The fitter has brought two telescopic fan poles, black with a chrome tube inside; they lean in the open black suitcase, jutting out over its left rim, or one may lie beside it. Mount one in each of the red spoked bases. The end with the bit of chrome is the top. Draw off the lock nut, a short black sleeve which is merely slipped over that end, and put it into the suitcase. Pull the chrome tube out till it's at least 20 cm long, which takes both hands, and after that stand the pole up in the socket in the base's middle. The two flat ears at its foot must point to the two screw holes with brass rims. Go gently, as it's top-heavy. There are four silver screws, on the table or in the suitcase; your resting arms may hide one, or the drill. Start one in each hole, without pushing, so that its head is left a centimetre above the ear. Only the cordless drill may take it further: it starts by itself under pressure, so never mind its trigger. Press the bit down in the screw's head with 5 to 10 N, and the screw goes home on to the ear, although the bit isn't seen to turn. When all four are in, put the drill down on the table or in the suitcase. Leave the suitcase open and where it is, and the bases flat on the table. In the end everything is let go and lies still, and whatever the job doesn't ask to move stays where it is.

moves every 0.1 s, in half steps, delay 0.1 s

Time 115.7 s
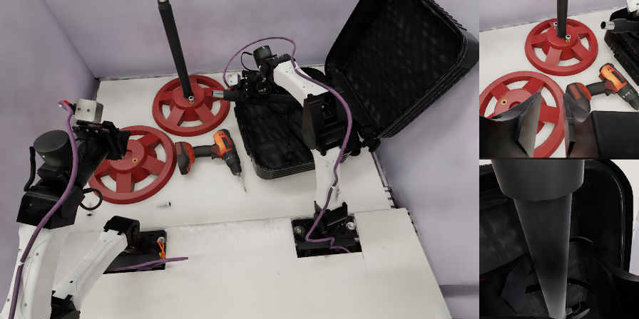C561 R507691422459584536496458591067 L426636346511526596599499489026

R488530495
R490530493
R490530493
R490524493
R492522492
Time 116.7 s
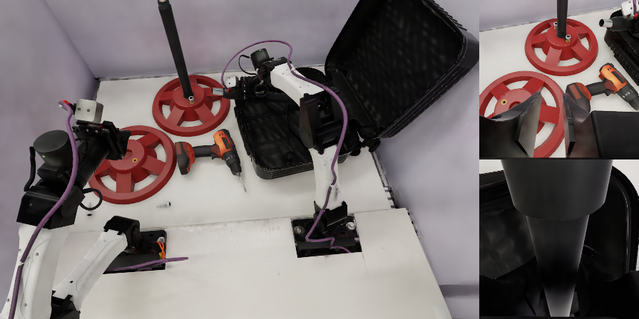C561 R506694424459584537497459591036 L426636346511526596599499489026

R497512490498500500464
R497512490
R497512488
R497512488
R497512488494498500490
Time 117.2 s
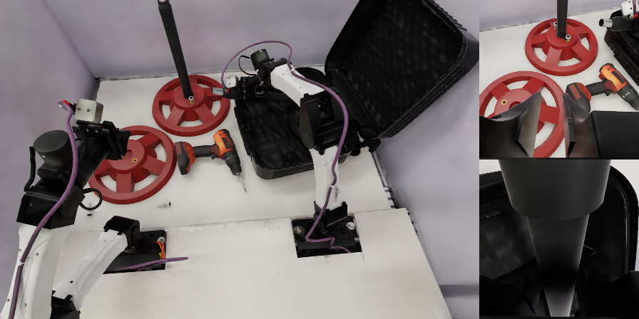C561 R506694424459583538497457590036 L426636346511526596599499489026

R497512488494498500490
R497512488494498500490
R497512488494498500490
R497512488494498500490
R497506488494498502490
R497498486494498504490
R499480482495498512490
R499462478497500520490
R507428476502504536490
R511396475505506550490
R521358481514516569490
R532322500527526584490
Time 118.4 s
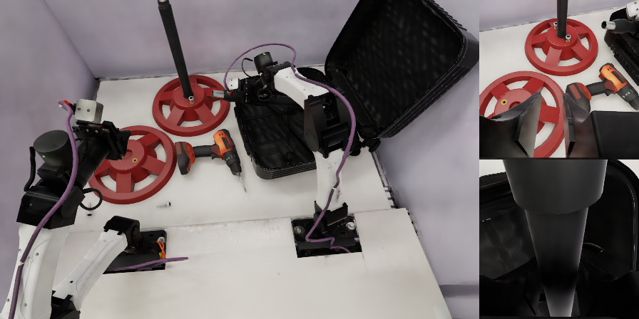C561 R507693419454580537500458591036 L426636346511526596599499489026

R543302517537536590490
R549298525543540593490
R554304531545544591490
R558310533547546589490
R564318530543550589490
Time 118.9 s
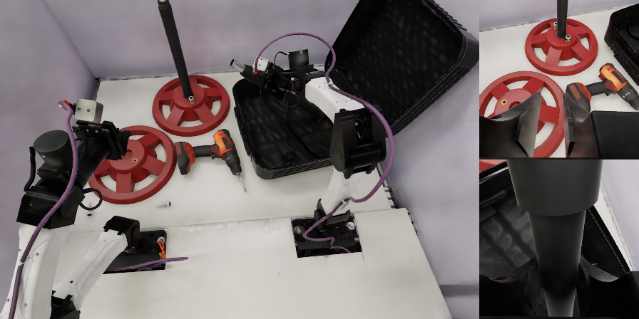C561 R520671420440551562541452578036 L426636346511526596599499489026

R567324526539550588490
R573332522533554588490
R573336516529556588490
R577340512525560588490
R588342509519564587490
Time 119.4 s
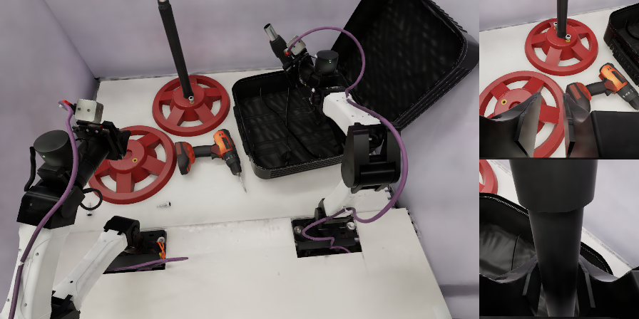C561 R535654426452520586575459552036 L426636346511526596599499489026

R574344504516554575490
R558338499517546561490
R513326485517522547490
R474306470520500537490
R436284456526478530490
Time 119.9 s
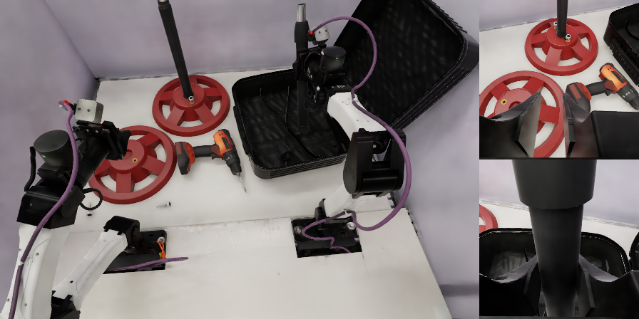C561 R544647428474516595596496527036 L426636346511526596599499489026

R405272442529462526490
R384276431531450524490
R378288423527444524490
R381302415527444524490
R385310409527446526490
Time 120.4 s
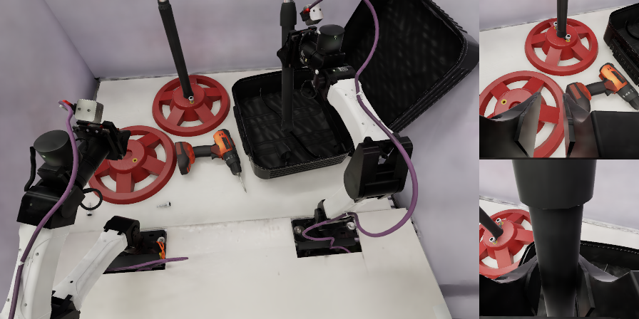C561 R527628421453516587588512546036 L426636346511526596599499489026

R387316405528448528490
R387322401530448530490
R390330396534450532490
R392336392538452532490
R396352386542452534490 L512510503502508498516
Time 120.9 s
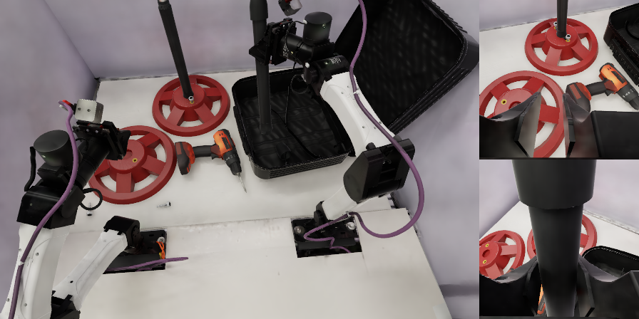C561 R505616407428511568569524569036 L426636346511526596599499489026

R401358380548454537490 L522520505502516498516
R409384377552454537490 L549544511506540494528
R417404377552456535490 L576554510510560493517
R425422381554458533490 L607570514519588489527
R430432388556460533490 L637576514523608489516
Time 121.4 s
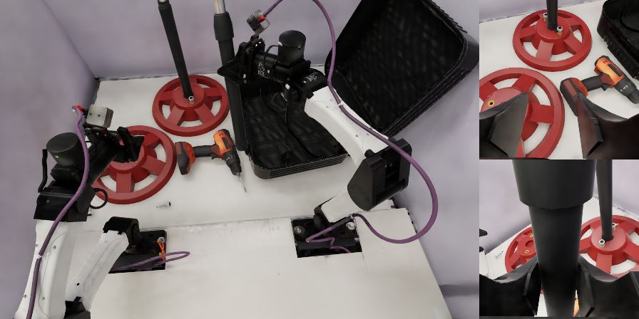C561 R484618388411501545544527586036 L429647349521528594598496479059

R436438390560462532490 L654576513529622486511
R440438392562464532490 L656570511533628486500
R448430401562468532490 L642554508537620484500
R455424413562474532490 L628534503543610484500
R469412438556482531490 L603502494547588485500
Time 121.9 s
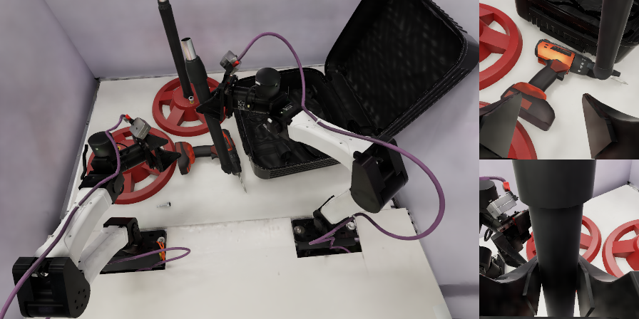C561 R469632368402496522521521596036 L448673355574524563567483428072

R482410459552488531490 L577478488549570487500
R495402482544494531490 L547458485545546491500
R502402494538498528490 L529460482532530494500
R506404500535500526490 L517468481520520497500
R506408498533500526490 L513478483512514499500
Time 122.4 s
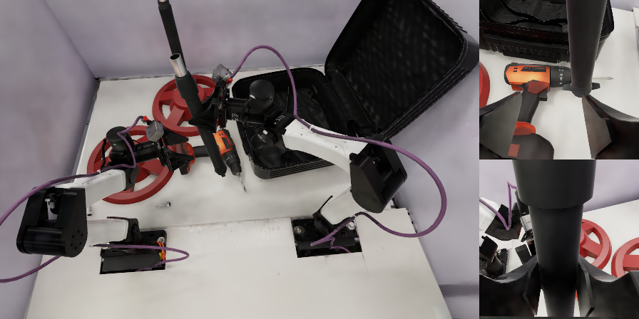C561 R465633360401491513512511599036 L457676356591511541541492409072

R506408498531500526490 L511486485508512498500
R506408500531500526490 L511488487506510498500
R506412500527502524490 L509490488504508500500
R506420500525502521490 L506494492
R506430500519502517490 L502496496
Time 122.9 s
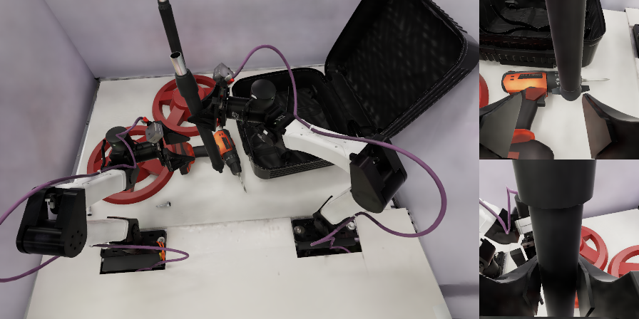C561 R465630360402487512511506599036 L458674354593508536537496407072

R506438500515502515490
R506454498511502511490
R506474498506502506490
R506492500 L500498504
R502506502 L500496504
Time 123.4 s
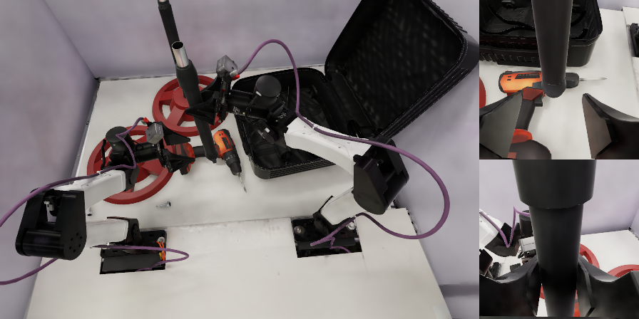C561 R466621359403478510511498599036 L458674354593509535536496407072

R500512504 L500496504
R500514504
R500514504
R500514504
R500514504
R500512504
R500512504
R498512502
R498510502
